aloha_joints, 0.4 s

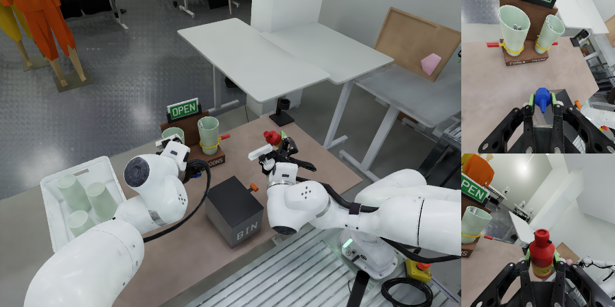R joints -4 -53 69 -154 -56 116 82, 349 -198 306, 82 -57 10, -49 -58 65, 47. L joints -54 -30 19 -154 -19 165 -3, 417 97 230, 38 -56 -74, -32 -83 46, 36. Camera -182 337 982, 59 -38 -72, -54 -84 1
[-0.939, -0.523, 0.326, -2.685, -0.329, 2.877, -0.045, 0.43, -0.071, -0.933, 1.208, -2.679, -0.972, 2.020, 1.427, 0.56]

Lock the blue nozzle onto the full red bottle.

[-1.207, -0.584, 0.489, -2.682, -0.484, 3.080, 0.098, 0.00, -0.082, -0.956, 1.066, -2.700, -1.291, 2.258, 1.352, 0.08]
